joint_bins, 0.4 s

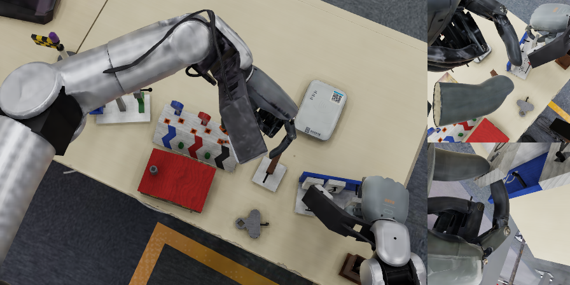R joints -32 -21 46 -81 46 24 22, 461 -168 93, -9 -2 -100, 86 51 -9, 3, tips -22 156 33, -9 159 81, -19 121 31, -40 123 35, -59 115 34. L joints -83 14 -69 -62 42 -64 14, 383 35 363, -68 -15 -72, -45 86 25, 19, tips 45 -121 83, 40 -147 118, 16 -111 61, -1 -116 67, -23 -112 66. Camera 140 -5 1228, 25 13 -96, 47 -88 0

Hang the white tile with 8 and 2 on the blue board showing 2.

130 138 118 137 140 133 120 0 128 128 128 128 128 128 128 128 128 128 128 128 128 128 128 128 128 128 128 128 128 128 69 128 128 128 128 128 128 128 128 128 128 128 128 128 128 128
